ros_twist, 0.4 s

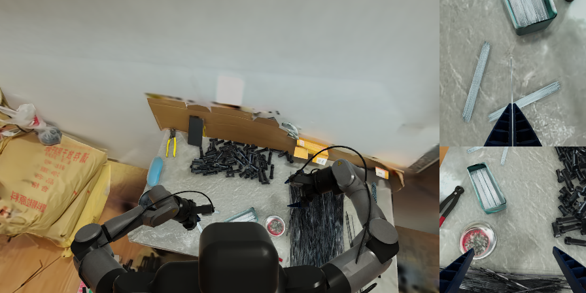R 394 -311 172, 2 59 -81, 100 -4 0, 98. L 326 76 64, 2 -43 -90, -100 -6 0, 1. Camera -12 15 1313, 49 -3 -87, -4 -100 2

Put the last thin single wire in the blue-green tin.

right_twist: {linear: {x: 0.000, y: 0.000, z: 0.000}, angular: {x: 0.00, y: 0.00, z: 0.00}}
right_gripper: {position: 0.098}
left_twist: {linear: {x: -0.002, y: -0.131, z: -0.003}, angular: {x: -0.01, y: -0.02, z: 0.26}}
left_gripper: {position: 0.000}
